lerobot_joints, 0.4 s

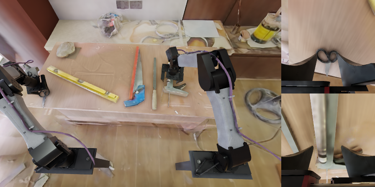R joints 17 150 106 -27 8 22, 493 -176 25, 34 -5 -94, -12 -99 1, 86. L joints 43 156 114 -29 9 23, 398 665 16, 34 11 -93, 31 -95 0, 62. Camera -29 2 759, 49 2 -87, 2 -100 -1
{"right_j1.pos": 16.6, "right_j2.pos": 150.4, "right_j3.pos": 105.6, "right_j4.pos": -26.8, "right_j5.pos": 8.3, "right_j6.pos": 22.1, "right_grip.pos": 99, "left_j1.pos": 43.0, "left_j2.pos": 155.8, "left_j3.pos": 114.1, "left_j4.pos": -29.1, "left_j5.pos": 8.6, "left_j6.pos": 23.4, "left_grip.pos": 71}

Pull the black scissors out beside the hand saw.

{"right_j1.pos": 16.9, "right_j2.pos": 142.7, "right_j3.pos": 103.2, "right_j4.pos": -27.3, "right_j5.pos": 7.4, "right_j6.pos": 18.5, "right_grip.pos": 100, "left_j1.pos": 41.8, "left_j2.pos": 148.5, "left_j3.pos": 111.0, "left_j4.pos": -32.3, "left_j5.pos": 9.8, "left_j6.pos": 26.2, "left_grip.pos": 23}
